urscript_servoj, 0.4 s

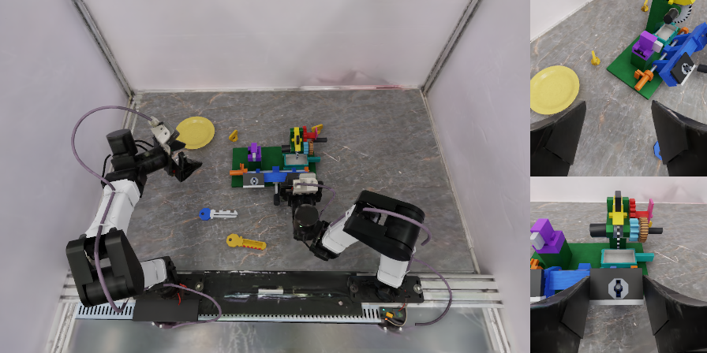R joints 61 104 25 78 59 0, 296 -66 115, 100 3 -1, 3 -100 0, 65. L joints 14 72 45 -7 58 31, 340 250 186, 63 -72 -30, -75 -66 -1, 81. Camera -160 0 962, 48 4 -88, 2 -100 -3
servoj([1.0633, 1.8187, 0.4432, 1.3691, 1.0378, -0.0003]) # right
rq_move(64) # right
servoj([0.2364, 1.2628, 0.7773, -0.1135, 1.0057, 0.5372]) # left
rq_move(17) # left

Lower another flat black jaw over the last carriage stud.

servoj([1.0499, 1.8544, 0.4494, 1.4034, 1.0253, 0.0002]) # right
rq_move(186) # right
rq_move(15) # left
